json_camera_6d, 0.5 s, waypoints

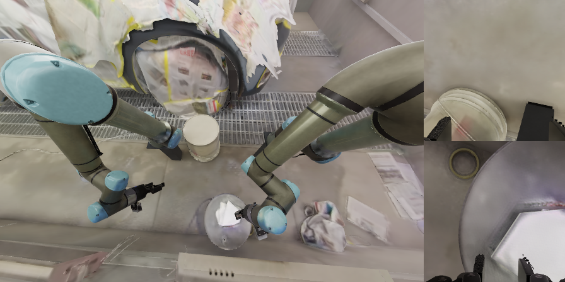R 170 381 644, -8 45 89, -97 19 -18, 34. L -339 272 749, 35 -1 94, -93 9 35, 88. Camera 1147, -2 -43 -90
{"right": {"position": [0.170, 0.381, 0.644], "rotation": [0.246, 0.874, -0.420, -0.966, 0.186, -0.180], "gripper": 0.034}, "left": {"position": [-0.339, 0.272, 0.749], "rotation": [0.088, 0.996, -0.023, -0.934, 0.090, 0.345], "gripper": 0.088}}

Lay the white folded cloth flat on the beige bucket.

{"right": {"position": [0.169, 0.396, 0.672], "rotation": [0.245, 0.874, -0.420, -0.966, 0.185, -0.179], "gripper": 0.033}, "left": {"position": [-0.339, 0.272, 0.749], "rotation": [0.088, 0.996, -0.022, -0.934, 0.090, 0.347], "gripper": 0.088}}
